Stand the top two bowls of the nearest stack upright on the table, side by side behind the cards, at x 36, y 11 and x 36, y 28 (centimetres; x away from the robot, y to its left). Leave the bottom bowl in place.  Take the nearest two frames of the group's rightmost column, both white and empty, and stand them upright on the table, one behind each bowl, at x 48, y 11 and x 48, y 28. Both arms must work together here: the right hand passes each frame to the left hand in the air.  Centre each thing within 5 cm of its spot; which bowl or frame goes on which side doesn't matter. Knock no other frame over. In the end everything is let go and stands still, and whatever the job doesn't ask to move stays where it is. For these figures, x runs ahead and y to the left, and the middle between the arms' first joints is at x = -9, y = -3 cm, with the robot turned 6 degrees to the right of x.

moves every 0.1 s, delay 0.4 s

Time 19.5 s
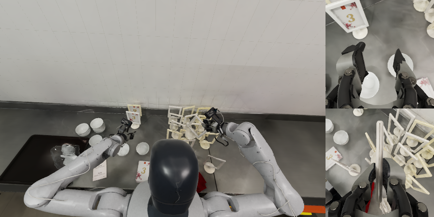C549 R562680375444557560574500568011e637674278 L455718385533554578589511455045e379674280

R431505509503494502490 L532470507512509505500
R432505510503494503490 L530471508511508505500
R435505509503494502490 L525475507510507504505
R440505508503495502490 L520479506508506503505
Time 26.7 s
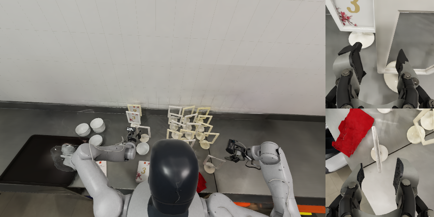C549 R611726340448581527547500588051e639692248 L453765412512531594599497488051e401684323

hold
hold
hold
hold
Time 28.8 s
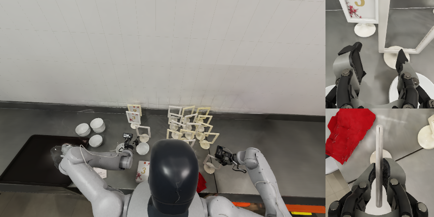C549 R603743342448581527545500589011e639699247 L450759395512531594599497489051e394678315

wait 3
R497489501501502501490 L502496499
R493478501502504502490 L504492499500501501500
R486459502504507504490 L506486500501503503500
R482444503505509506490 L507481500502504504500
R480435503507510506490 L511473499503506506500
R479433503507511506490e499493496 L513469498503507507500
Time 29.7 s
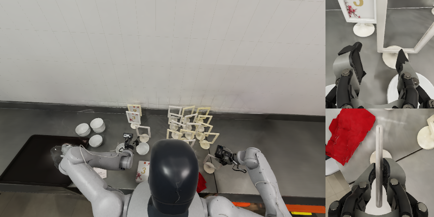C549 R602740342447580529548500588011e639699247 L452758394513531594599497488051e394677314

R478432503507511506490e501490500 L515465499503507507500
R478435503507510506490 L516463499503508507500
R470439506507509506490 L517461499504508507500
R463440510507508506490 L516462499504508507500
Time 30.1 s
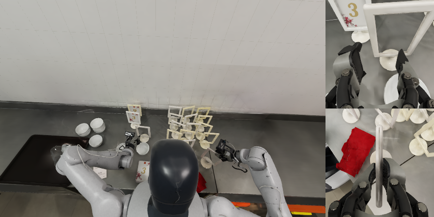C549 R593715344445572543561499579011e639699246 L456748393518530594598505479051e395670312

R451451516506504505490 L516462499504508507500
R443461521506501505490 L516462499504508507500
R436477525505497504490 L517462499504508507500
R433488527505495503490 L517462499504508508500
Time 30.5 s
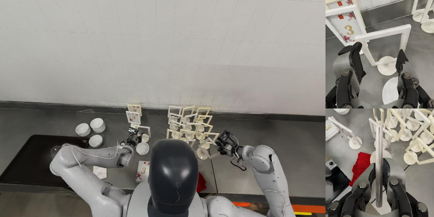C549 R585693346447564556573500569011e640696251 L462736393525529592594514470051e396660309

R432499528503494502490 L516462499504508508500
R432504528502493502490e479501572 L516461499504508507500
R433505528501493502490e472506571 L516461499504508507500
R431506528501492503490 L516461499504508507500
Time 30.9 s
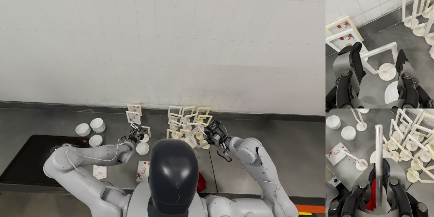C549 R564679357445555563575500566011e640693272 L469722392533528590588524460051e400649302

R431506528502493503490 L514463500504507507500e503488480
R432506529501494503490 L513464501505507506500e502492483
R436505527501494502490 L511470501504506504500
R440504525501494502490e455505541 L508476501503504504500
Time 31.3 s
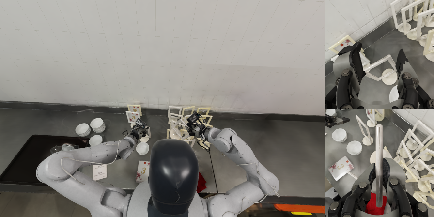C549 R539680370439551561570499571011e633692298 L476708390541528587580534451051e404639294

R455502517501495501490e465506529 L506483501502502503500
R468503511500497502490 L504487502502501502500
R485501506 L501493502
R495501501 L500497501
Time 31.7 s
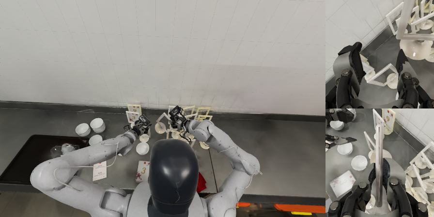C549 R514681383433547558565499576011e619691317 L481696390547528584572543445051e405635288

hold
hold
hold
hold
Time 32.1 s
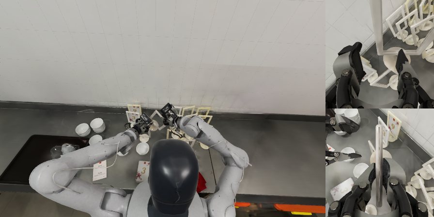C549 R504682387431545556563499578011e610693325 L483692390548528583570545445051e407634287

hold
L504502509
L508504517
L512508524
L514509528
L513509524
L510507519
L505504511500500500460
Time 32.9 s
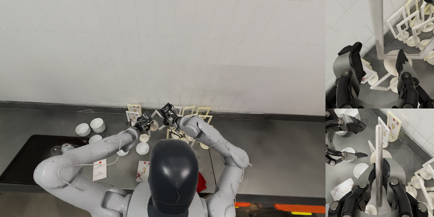C549 R504682387431545556563500578011e610693325 L485693394548528583570546445051e409634291

L501502504500500500460
L500500501500500500460e496503502
L500500500500501500480
L501501500500501500482
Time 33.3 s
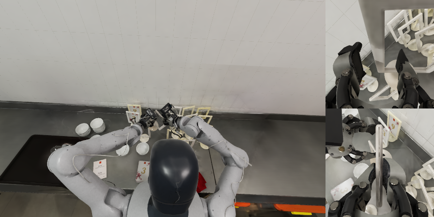C549 R504682387431545556563500578011e610693325 L490696403548528583570546445040e414634300

L501501500500500500482
L501501499500500500483
hold
hold
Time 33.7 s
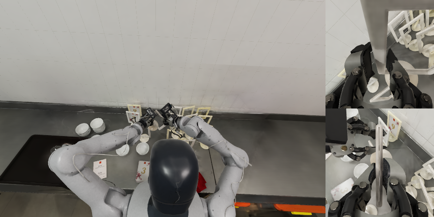C549 R504682387431545556563500578011e610693325 L490696403548528583570546445018e414635301

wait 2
R500500500500500500540
R500500500500500500540
R500501500500500500533
R500501500500500499513 L499497502
L499498502
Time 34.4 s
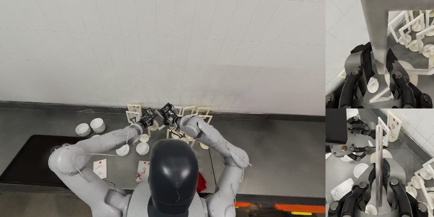C549 R504682387431545556563500578014e610693325 L490696403548528583570546445018e414635301

L499498502
L499498502
hold
R509495494
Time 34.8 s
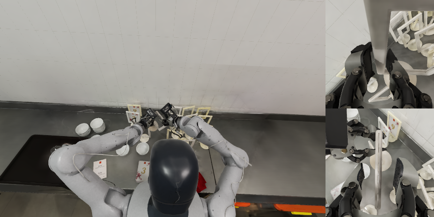C549 R503682387431545556563499578050e610693325 L490696403548528583570546444018e414635301

R517489487
R536480479
R549476473
R561480480 L488501500499498498490
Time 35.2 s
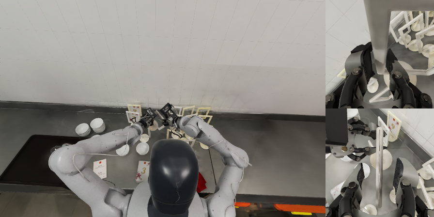C549 R504682387431546556562499578050e611692324 L490696403548528583570546445018e414635301

R565488487e535512463 L477502501498496496490
R551496495e525513471 L456505502497491492490
R534499498 L442506503496488490490
R516501498 L432507504495486488490
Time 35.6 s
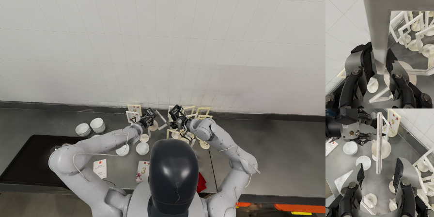C549 R518675377430546555561499579050e619692317 L489696403548528583570545445018e413636300

R506501500 L431507503495486487490e459530474
L429507503495486487490e460535473
L429506504495486487490
L429508505496485488490
